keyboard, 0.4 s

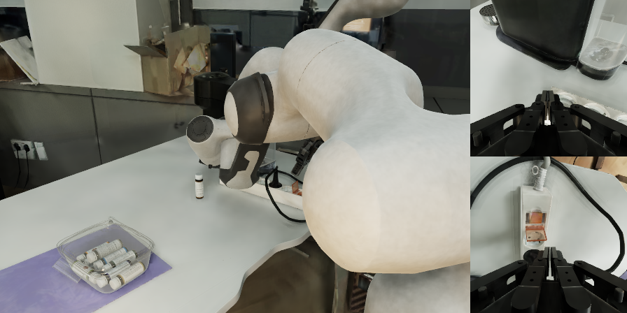R 176 439 986, -46 89 -1, -44 -24 -87, 3. L -39 494 1127, 14 63 76, 98 1 -19, 2. Camera 555, 0 38 93, 100 0 0

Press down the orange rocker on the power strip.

R> d1 f11 s2 k1 e2 l1 x3
